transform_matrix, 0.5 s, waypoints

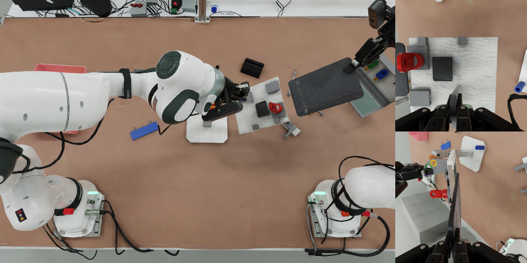R 333 -426 436, -43 65 -63, 19 -61 -77, 8. L 297 -121 326, 17 -63 -76, -3 77 -64, 8. Camera -96 30 1036, 36 0 -93, 0 -100 0
right matrix: 0.880 0.191 -0.435 0.333 0.453 -0.612 0.648 -0.426 -0.142 -0.767 -0.625 0.436; gripper: 0.008
left matrix: -0.984 -0.031 0.174 0.297 -0.135 0.766 -0.629 -0.121 -0.114 -0.642 -0.758 0.326; gripper: 0.008

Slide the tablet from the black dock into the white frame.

right matrix: 0.894 0.167 -0.415 0.329 0.429 -0.583 0.690 -0.411 -0.126 -0.795 -0.593 0.449; gripper: 0.000
left matrix: -0.984 -0.031 0.173 0.297 -0.135 0.766 -0.629 -0.121 -0.113 -0.643 -0.758 0.325; gripper: 0.000
